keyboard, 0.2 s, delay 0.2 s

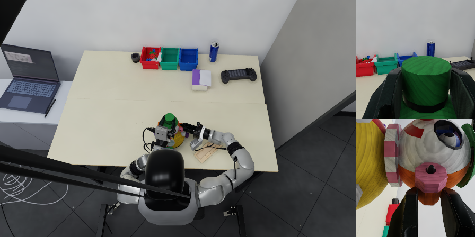R 2 880 421, -94 1 34, -1 -100 0, 20. L -54 805 425, 28 -14 95, 96 1 -28, 40. Camera 1058, -2 88 47, 100 2 0

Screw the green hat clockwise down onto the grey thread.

R> x20 L> e8 x40
